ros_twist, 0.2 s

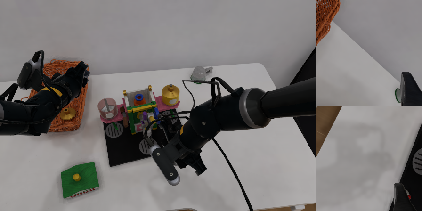R 247 -65 159, 13 26 -96, 82 52 25, 25. L 466 154 251, 88 -24 -42, 18 -64 75, 17. Camera 8 -5 695, 60 -7 -80, -11 -99 0

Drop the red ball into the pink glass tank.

right_twist: {linear: {x: -0.047, y: -0.129, z: -0.098}, angular: {x: -0.64, y: -0.05, z: 1.01}}
right_gripper: {position: 0.030}
left_twist: {linear: {x: -0.001, y: -0.001, z: -0.004}, angular: {x: 0.00, y: 0.00, z: 0.00}}
left_gripper: {position: 0.017}
